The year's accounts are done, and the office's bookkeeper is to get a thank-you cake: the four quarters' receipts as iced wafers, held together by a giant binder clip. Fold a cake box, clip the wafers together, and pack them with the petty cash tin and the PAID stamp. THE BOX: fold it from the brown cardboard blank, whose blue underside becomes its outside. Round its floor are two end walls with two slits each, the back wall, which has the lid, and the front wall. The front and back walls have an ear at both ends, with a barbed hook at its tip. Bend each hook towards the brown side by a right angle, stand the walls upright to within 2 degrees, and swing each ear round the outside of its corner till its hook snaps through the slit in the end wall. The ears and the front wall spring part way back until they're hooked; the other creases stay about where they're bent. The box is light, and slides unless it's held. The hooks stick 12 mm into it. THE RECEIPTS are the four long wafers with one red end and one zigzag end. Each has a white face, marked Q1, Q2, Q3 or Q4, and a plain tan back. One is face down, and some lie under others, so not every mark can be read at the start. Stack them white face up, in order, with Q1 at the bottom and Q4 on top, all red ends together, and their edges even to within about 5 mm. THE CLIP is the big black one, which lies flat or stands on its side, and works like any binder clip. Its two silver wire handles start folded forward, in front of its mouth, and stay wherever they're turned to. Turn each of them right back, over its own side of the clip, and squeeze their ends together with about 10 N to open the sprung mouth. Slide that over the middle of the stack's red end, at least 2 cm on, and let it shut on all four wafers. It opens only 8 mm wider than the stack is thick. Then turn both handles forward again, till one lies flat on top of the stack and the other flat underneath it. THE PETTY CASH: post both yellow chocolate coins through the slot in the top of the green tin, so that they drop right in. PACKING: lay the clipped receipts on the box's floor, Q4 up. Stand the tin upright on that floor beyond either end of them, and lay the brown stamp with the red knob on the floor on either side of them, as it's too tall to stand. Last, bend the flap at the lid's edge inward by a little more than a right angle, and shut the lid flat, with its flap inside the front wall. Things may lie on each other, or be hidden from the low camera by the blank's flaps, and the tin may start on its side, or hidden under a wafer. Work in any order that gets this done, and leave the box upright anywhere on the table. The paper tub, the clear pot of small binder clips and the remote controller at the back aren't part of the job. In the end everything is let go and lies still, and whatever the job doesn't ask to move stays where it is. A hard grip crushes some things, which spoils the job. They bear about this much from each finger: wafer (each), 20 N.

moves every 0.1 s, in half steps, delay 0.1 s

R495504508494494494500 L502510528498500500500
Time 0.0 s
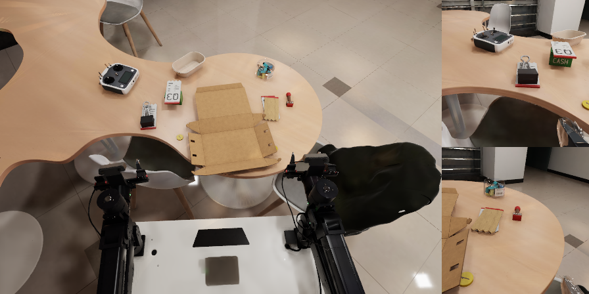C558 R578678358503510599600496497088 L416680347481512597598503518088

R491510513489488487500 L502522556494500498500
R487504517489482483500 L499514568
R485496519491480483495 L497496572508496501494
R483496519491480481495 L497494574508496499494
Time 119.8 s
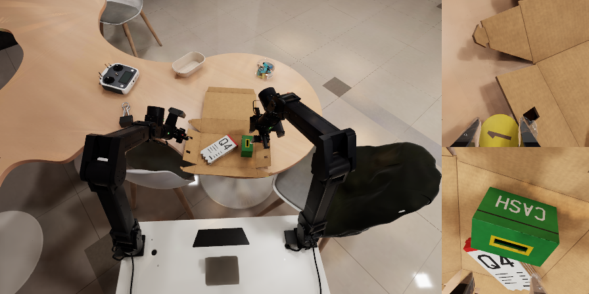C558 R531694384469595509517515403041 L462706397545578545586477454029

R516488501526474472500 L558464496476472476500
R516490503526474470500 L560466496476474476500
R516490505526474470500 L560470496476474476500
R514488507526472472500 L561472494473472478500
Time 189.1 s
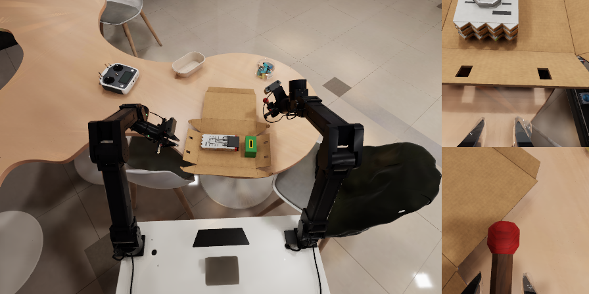C558 R553690421464572559582494557028 L455710387576564495493500400021

R453496461502478500500
R459498463502478500500
R453500453502476498500
R440500442502470498500
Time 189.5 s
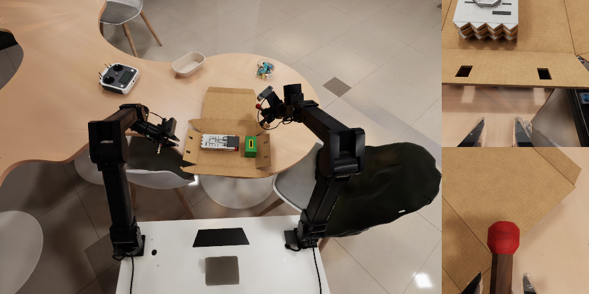C558 R545690413457572555573492567028 L455710387576564495493500400021

R453498459500478500500
R459500459498480500500
R454504449496476498500
R440504436496470498500
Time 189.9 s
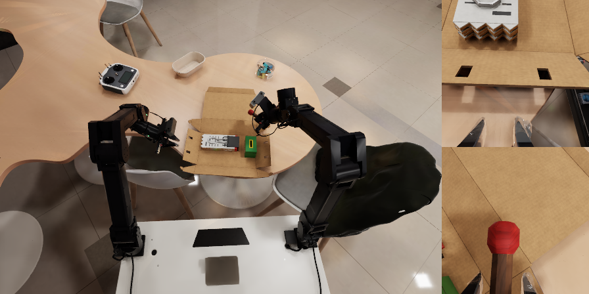C558 R536690405452573549564491577028 L455710387576564495493500400021

R457504455496478500500
R461506457496480500500
R456510449494476498500
R440510436494470498500
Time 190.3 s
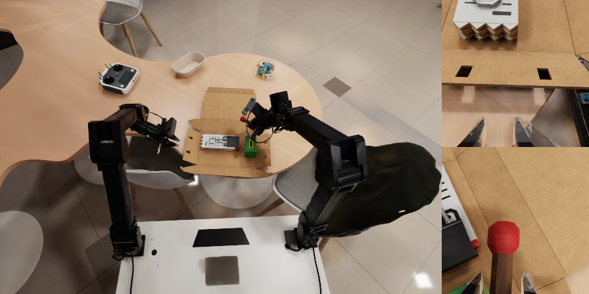C558 R528690397447574541553491584028 L455710387576564495493500400021

R459506453496478500500
R463518457494480500500
R459530451494476500500
R446538440492470497500
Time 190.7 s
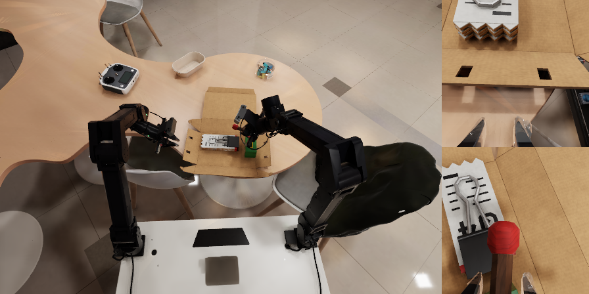C558 R521692389443576532541492591028 L455710387576564495493500400021

R463526459494480500500
R467534464494480500500
R465546457492476499500
R457554451492472499500
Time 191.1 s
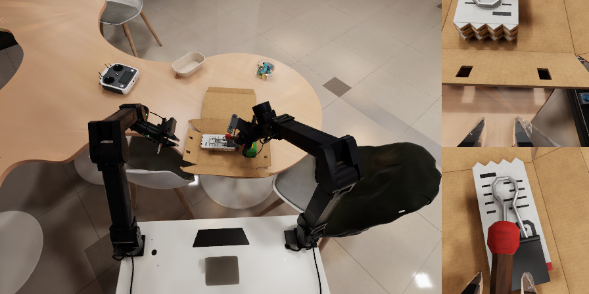C558 R514699381441578523529494596028 L455710387576564495493500400021

R467538464494480502500
R472530472496484502500
R474528474494484502500
R476528470494484502500
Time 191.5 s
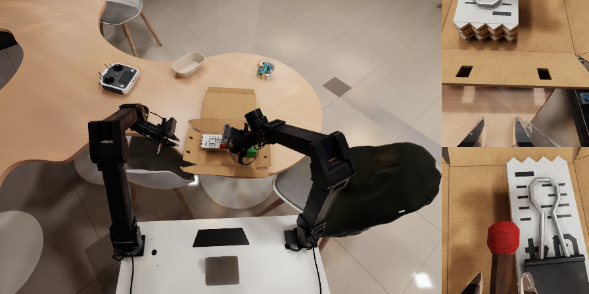C558 R509705376440579515519496598028 L455710387576564495493500400021

R480524474494486502500
R481520479496488502500
R483518481496488502500
R485514481496490502500
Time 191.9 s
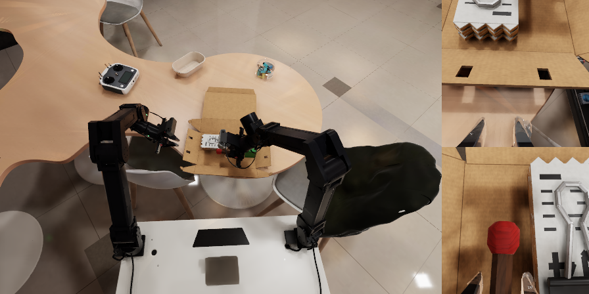C558 R506708374440579510513497599028 L455710387576564495493500400021

R487516481494490502500
R487516481494490502500
R487516481494490502500
R489508485496494502500
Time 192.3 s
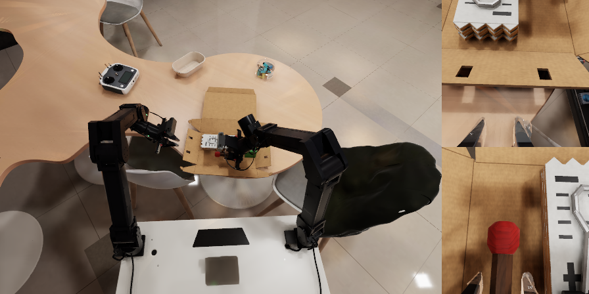C558 R505710372440580507510498600028 L455710387576564495493500400021

R493504489496496504500
R495504492
R497504492
R497504492
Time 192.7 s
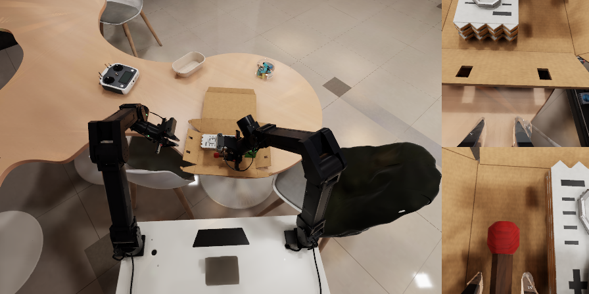C558 R504710372440580507509498600028 L455710387576564495493500400021

R497504490
R499504492
R498504496
hold
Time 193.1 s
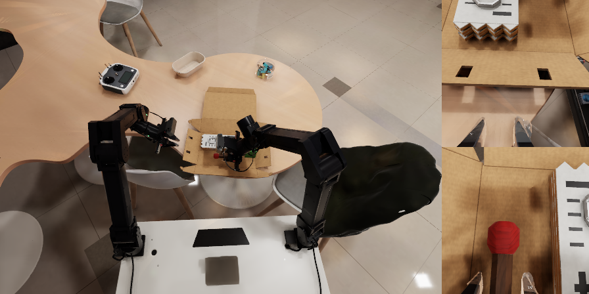C558 R504711371439579505508500600028 L455710387576564495493500400021

hold
hold
hold
R500508500
R500518500
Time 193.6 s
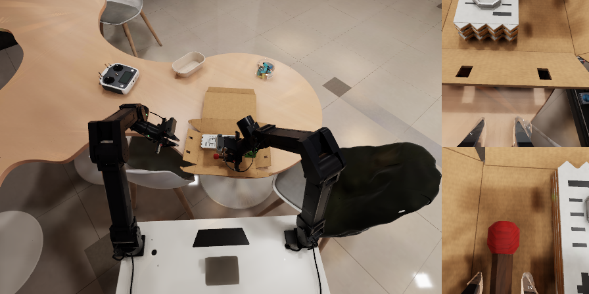C558 R504711370439579504508500600028 L455710387576564495493500400021

R500524500502498500500
R500524500
R500514502
R500506502
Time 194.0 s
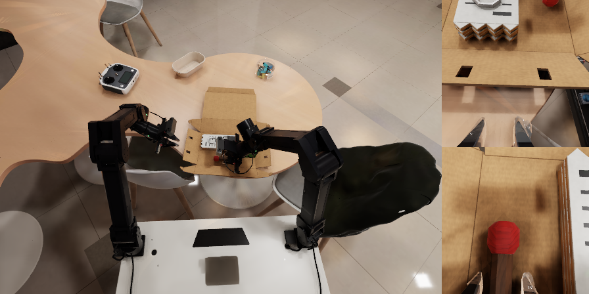C558 R504715370439579504507500600028 L455710387576564495493500400021

hold
hold
R500500500500500500514
R500500500500500500513
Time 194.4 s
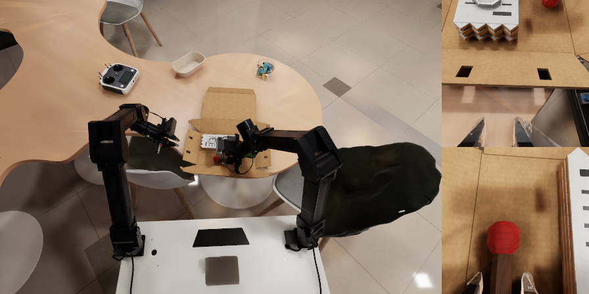C558 R504715370439579504507500600032 L455710387576564495493500400021

R500500500500500500509
hold
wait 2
R508466499
R518432497
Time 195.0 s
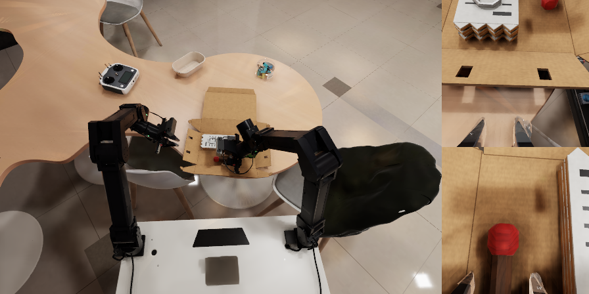C558 R504714370439579504507500600040 L455710387576564495493500400021

R518396499
R516386501
R538420505
R561456510
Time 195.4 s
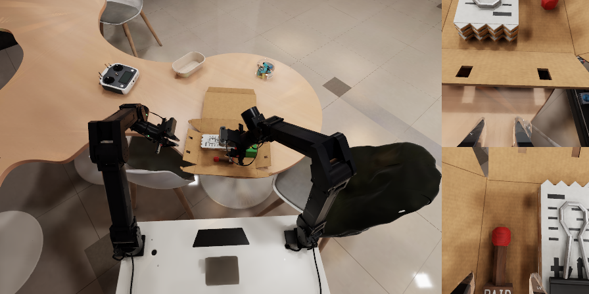C558 R508695372437578505507498600040 L455710387576564495493500400021

R573478515
R571484517498498498496
R569488519
R571494517
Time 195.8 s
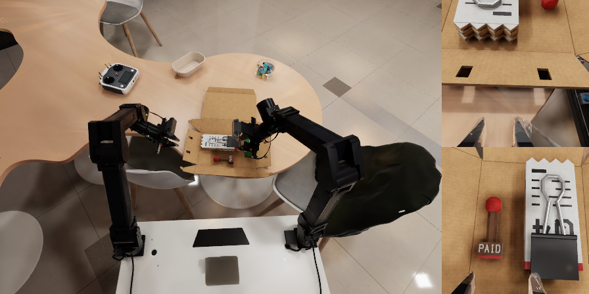C558 R522693376438579505508500600037 L455710387576564495493500400021

R545498509
R541508509
R551514514
R569520521
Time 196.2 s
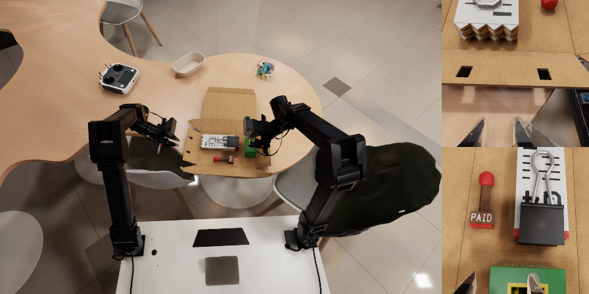C558 R532694379438578504507500600037 L455710387576564495493500400021

R559536518
R545550513
R539560511
R524536506
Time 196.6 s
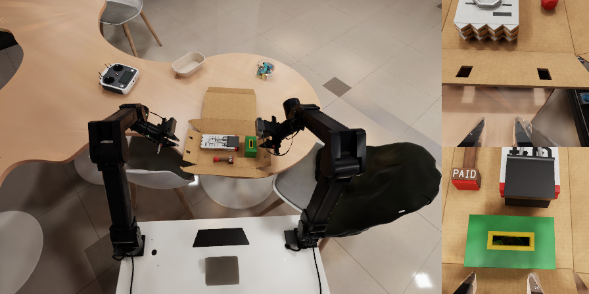C558 R542703382438579504507501600037 L455710387576564495493500400021

R504530502
R486532501
R482544499
R482544501
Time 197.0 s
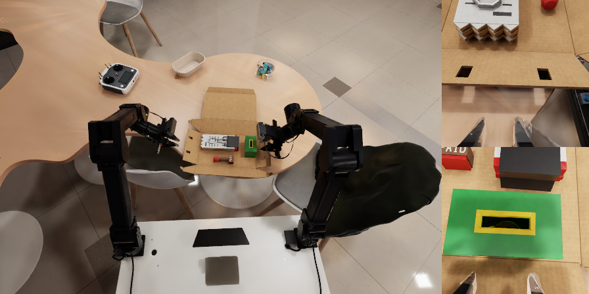C558 R542710383438578504506500600037 L455710387576564495493500400021

R484526501
R484508501
R484500501
R482500501
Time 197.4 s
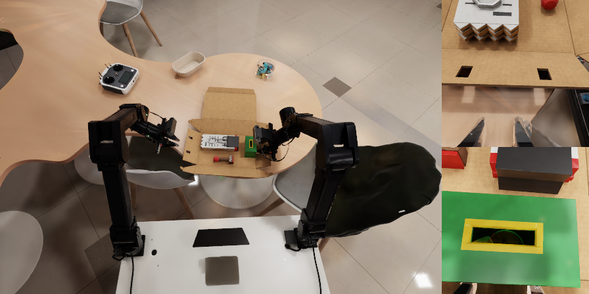C558 R539713383438578504506500600037 L455710387576564495493500400021

R482500501
R482500501
R490500501
hold
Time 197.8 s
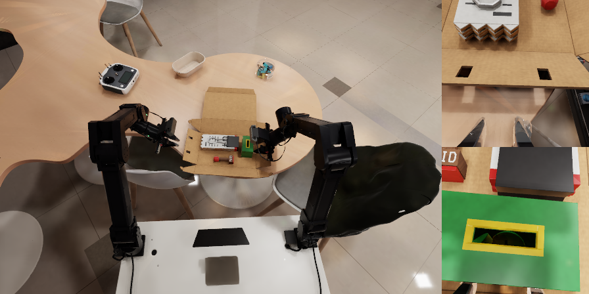C558 R536713383437578504506500600037 L455710387576564495493500400021

R524480500
R546458497
R559434492500502504494
R553422488501500514494
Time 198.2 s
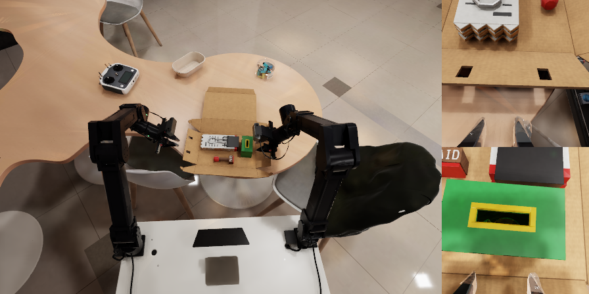C558 R543707384438578505508500600035 L455710387576564495493500400021

R555450484501496518488
R561484484501496518488
R561504484501496514492
R535502488501496510500
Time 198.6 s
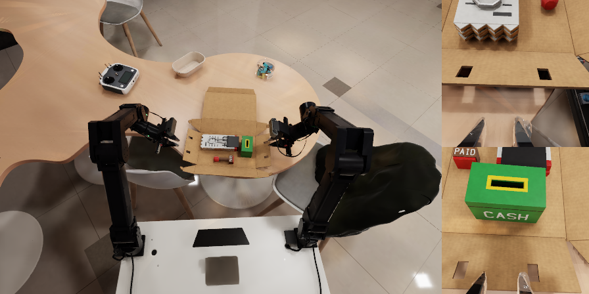C558 R555702382430571507508499600021 L455710387576564495493500400021

R517512491501496508500
R509520493499498510500
R513526493499498510500
R512522495499498508500
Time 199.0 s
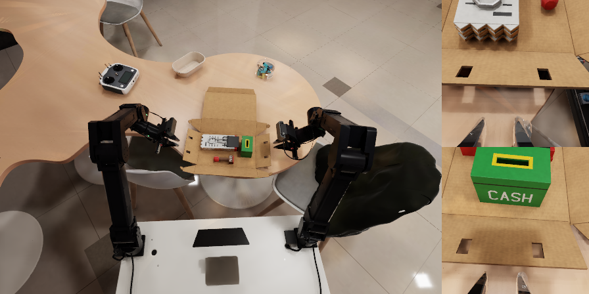C558 R558705382427568506507499600021 L455710387576564495493500400021

R506516496502498506500
R504512496500500506500
R504510496500500506500
R504512494500500506500
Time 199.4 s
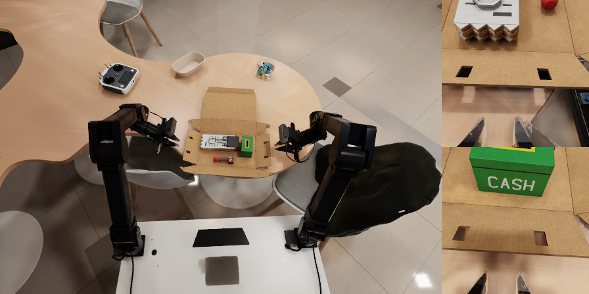C558 R560708382426567506507498600021 L455710387576564495493500400021

R504512494500500506500
R502508496
R500502496
R498498496
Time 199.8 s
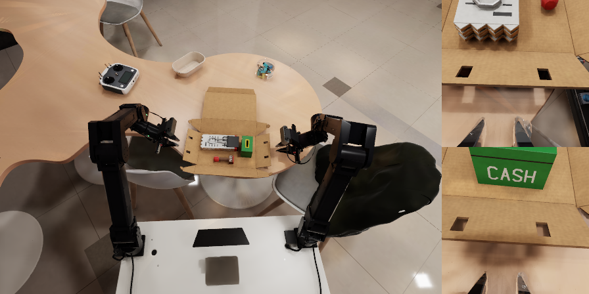C558 R561710381425566507507498600021 L455710387576564495493500400021

R496498496
R496498496
R496498496
R498498496
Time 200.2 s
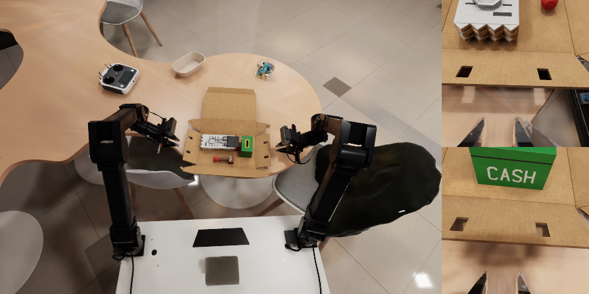C558 R561710382424565507507497600021 L455710387576564495493500400021

R498500496
hold
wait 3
R486508499498500502500 L516508497
R472516500 L530516496
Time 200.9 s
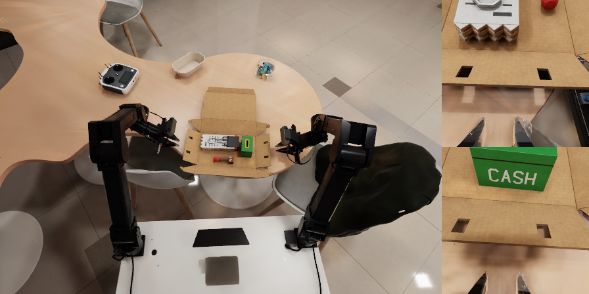C558 R560711381424564506507499600021 L456710387576564495493500400021

R462520501496500500500 L540520495
R462518505 L540520497500500498500
R472498506 L528500500
R482480505 L520480501
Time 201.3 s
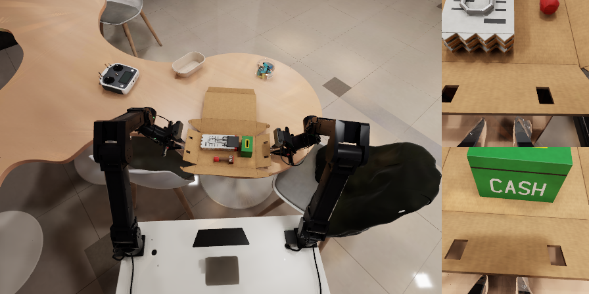C558 R553714380424564504506501600021 L463713385576564494492500400021

R484468505 L518468499
R478464504 L522466500
R470464504 L530468498
R466466506 L536470497
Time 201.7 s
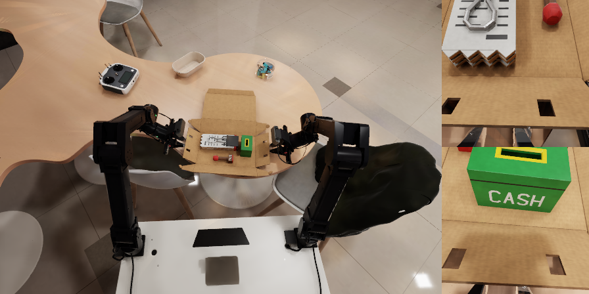C558 R551710380425566504507502600021 L465708386576565495493500400021

R464470505500500504500 L538474497
R461472507 L542476497
R459476509 L546478497
R455478509504500504500 L548482495498502494500
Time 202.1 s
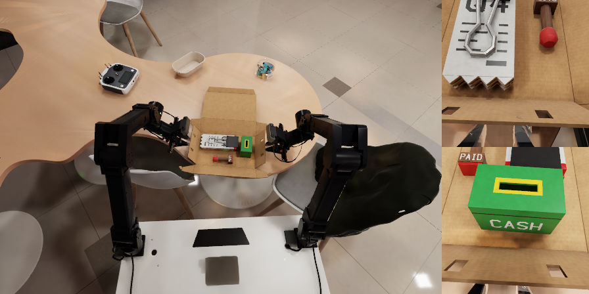C558 R545707380425566503507504600021 L471705385575566495493500400021

R461482509506500504500 L542488497498502494500
R469486508506500502500 L536492497500502494500
R479490507 L524494498500502494500
R485490507 L518494499
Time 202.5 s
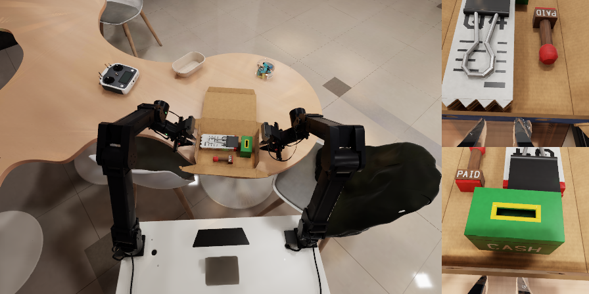C558 R541706381424565504508503600021 L475705385575566494493499400021

R494490506 L512494499
R498490506 L508494499
R502492506 L504494500
R504490506 L502494500
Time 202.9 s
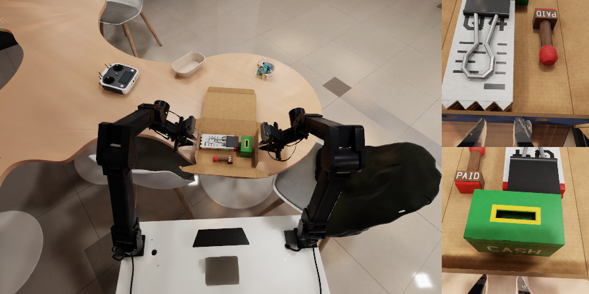C558 R541706381424565504508503600021 L475704385575566494493499400021

R524480504 L480484501
R542470501 L460474503
R534462528504504504495 L468454500512498501500
R512458555505506510495 L486442497526494508500
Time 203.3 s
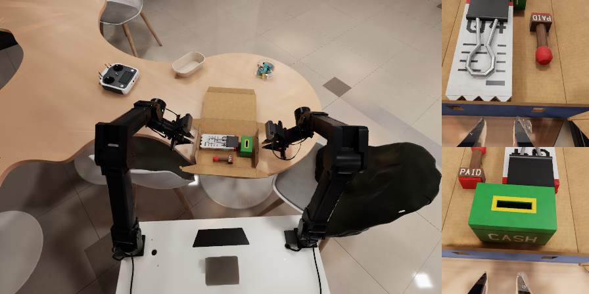C558 R547702383424564505509503600019 L469699385577564496494500400021

R498468554505506510500 L502448498528496508500
R500484556501508510495 L513468487525494510500
R501492568501510510495 L518488469523492512500
R501494574503510510500 L520486467527492512500
